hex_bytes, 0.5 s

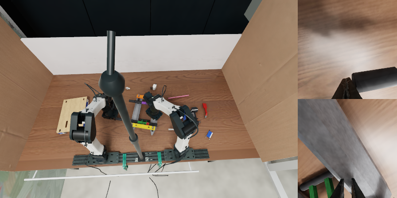R 38 946 410, -2 100 -1, 76 1 -66, 9. L -244 944 398, 19 98 -10, 96 -20 -18, 2. Camera 1010, 0 86 52, 100 0 0

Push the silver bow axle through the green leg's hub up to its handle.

800800800800800800EB37FF8B281A800800800FB7
